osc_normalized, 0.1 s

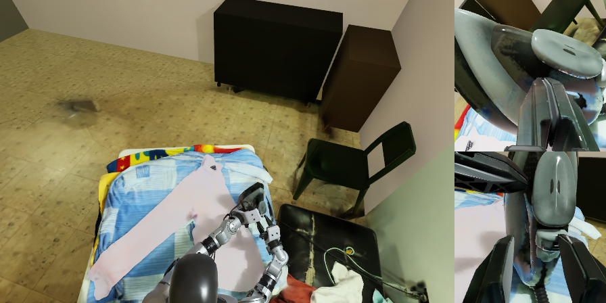R 354 -238 135, 95 31 0, 31 -95 -1, 33. L 398 -206 172, 65 -69 -33, -70 -37 -61, 0. Camera -48 -45 1107, 63 -4 -78, -3 -100 3

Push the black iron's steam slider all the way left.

[0.004, -0.018, 0.003, 0.000, 0.000, 0.000, 0.18, 0.000, 0.000, 0.000, 0.000, 0.000, 0.000, 1.00]
